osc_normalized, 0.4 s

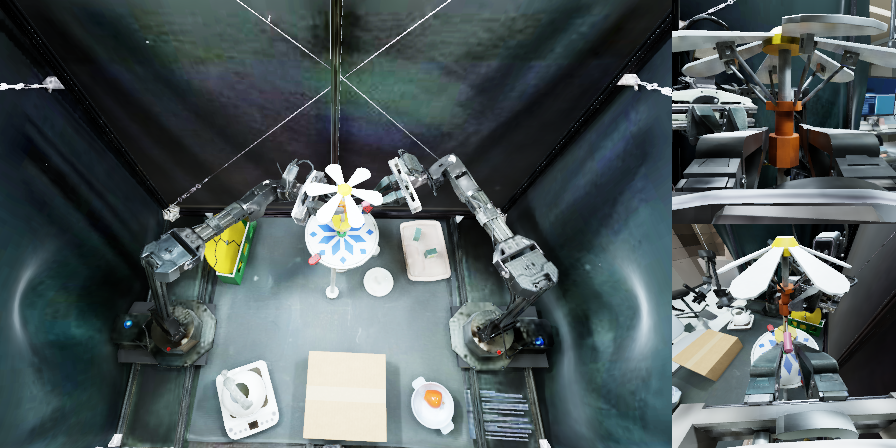R 285 -102 371, -33 90 -28, 94 34 -1, 12. L 258 -22 398, -35 -89 29, -93 37 2, 24. Camera -204 -2 1250, 43 0 -90, 1 -100 1

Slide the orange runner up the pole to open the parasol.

[-0.017, 0.042, 0.019, 0.000, 0.000, 0.000, 1.00, 0.000, 0.000, 0.000, 0.000, 0.000, 0.000, 1.00]
